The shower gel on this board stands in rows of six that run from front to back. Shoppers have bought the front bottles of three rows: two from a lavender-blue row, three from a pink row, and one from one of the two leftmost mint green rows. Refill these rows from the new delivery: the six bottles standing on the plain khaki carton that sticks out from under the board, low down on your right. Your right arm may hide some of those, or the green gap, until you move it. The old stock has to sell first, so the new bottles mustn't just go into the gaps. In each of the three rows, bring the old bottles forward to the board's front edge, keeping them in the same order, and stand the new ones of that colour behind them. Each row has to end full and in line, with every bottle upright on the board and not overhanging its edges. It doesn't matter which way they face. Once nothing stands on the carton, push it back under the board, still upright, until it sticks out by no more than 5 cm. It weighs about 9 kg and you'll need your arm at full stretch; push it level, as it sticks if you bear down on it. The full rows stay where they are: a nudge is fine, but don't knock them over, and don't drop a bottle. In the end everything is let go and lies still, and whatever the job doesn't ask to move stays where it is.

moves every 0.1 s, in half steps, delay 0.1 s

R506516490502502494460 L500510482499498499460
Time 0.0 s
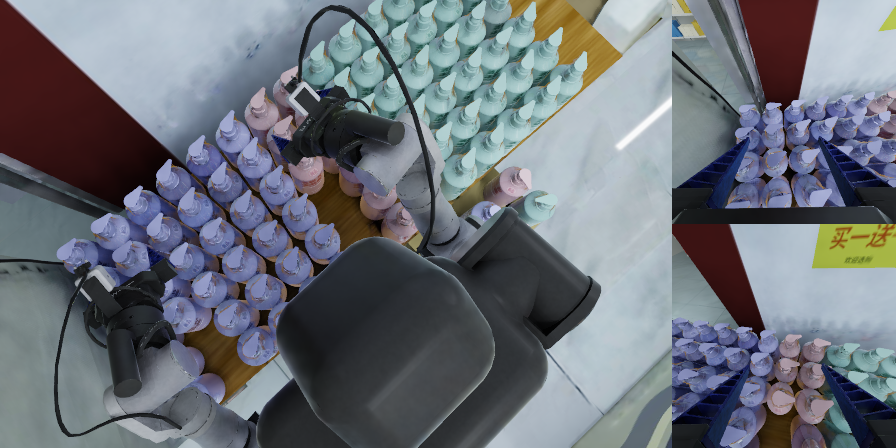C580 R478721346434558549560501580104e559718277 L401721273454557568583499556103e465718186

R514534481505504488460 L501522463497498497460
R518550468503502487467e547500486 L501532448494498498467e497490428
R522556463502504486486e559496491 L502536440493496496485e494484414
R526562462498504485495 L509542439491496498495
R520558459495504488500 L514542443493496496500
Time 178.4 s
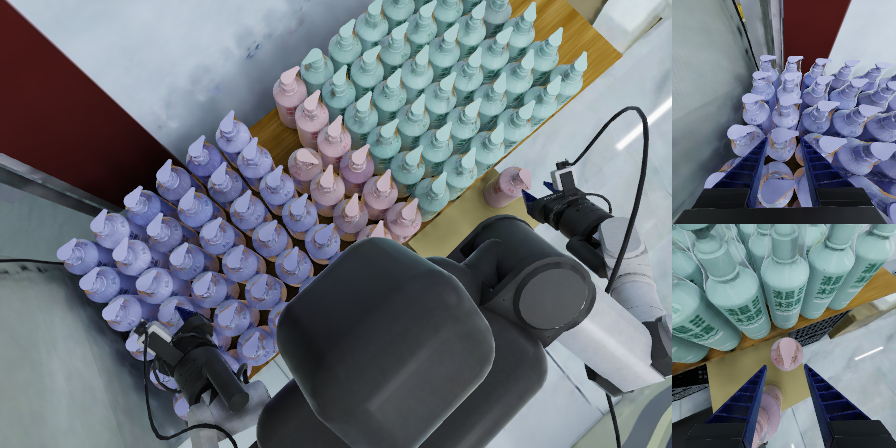C580 R619778324477572565594499534055e612679235 L415743248440559553566500575049e470705148

R504508498
R504508498
R504510498
R503508500
hold
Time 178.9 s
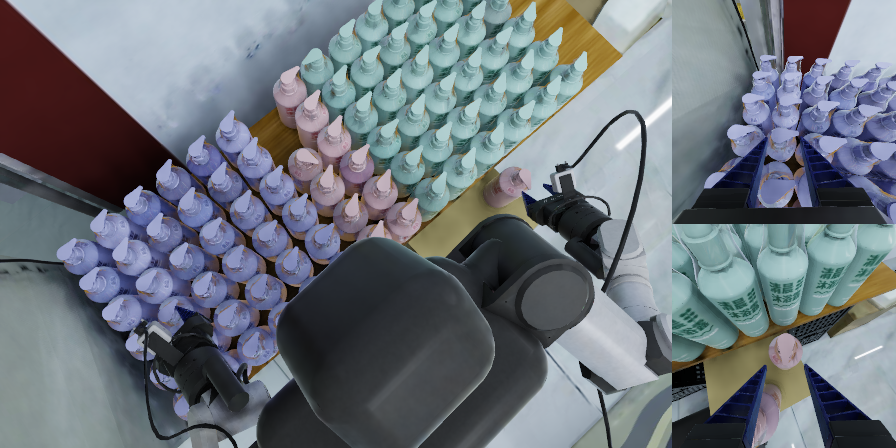C580 R620781323478572566594499533055e611681236 L415743248440559553566500575049e470705148

hold
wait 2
R497514513
R492528527
R488536538
R489536533
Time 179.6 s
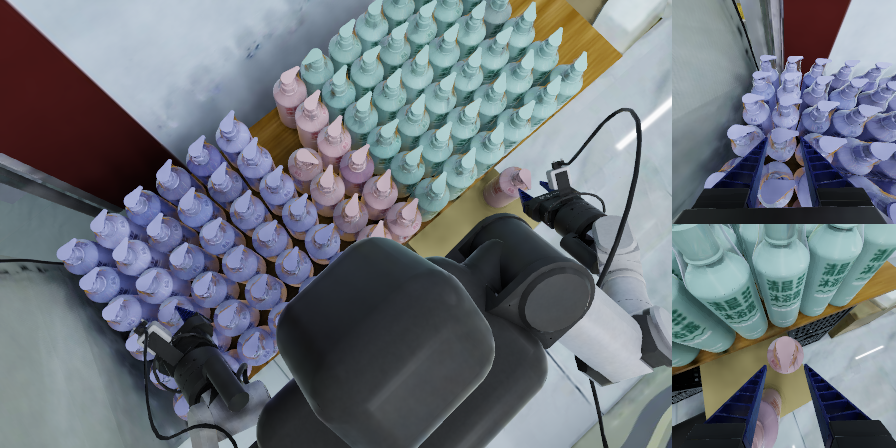C580 R619785327478572566595500533055e611685239 L415743248440559553566500575049e470705148

R493528526
R496522520
R495520517
R494516516
R497512513
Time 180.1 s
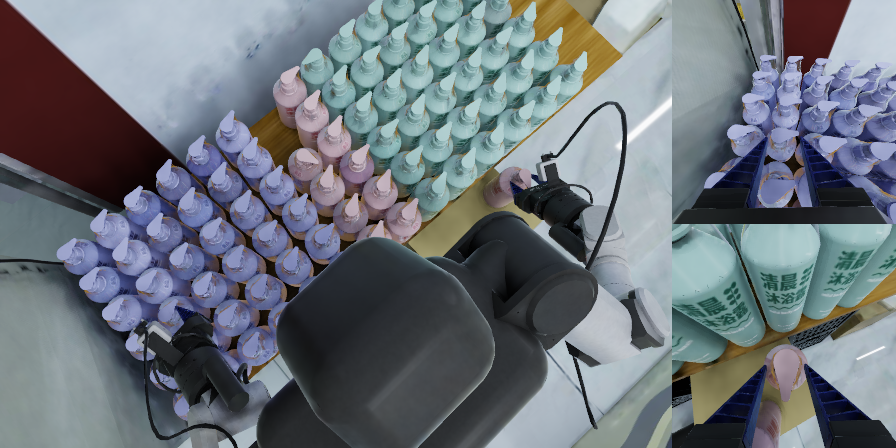C580 R617791332477572566595500533055e610690246 L415743248440559553566500575049e470705148

R499510510
R500506506500500500460
R500502503500500500460
R501500501500500500460
R500500503500500500466
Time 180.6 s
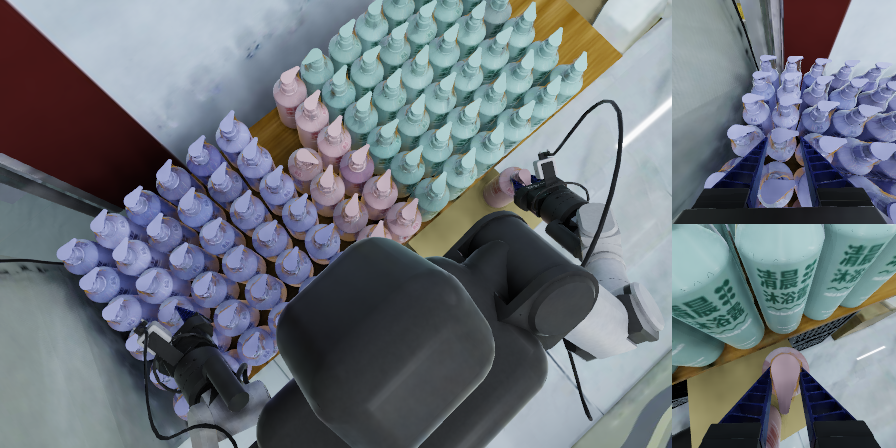C580 R617793334477572566595500532035e609692248 L415743248440559553566500575049e470705148

R500498503500500500466
R500498503500500500466
R501488501
R501478501
R502482504
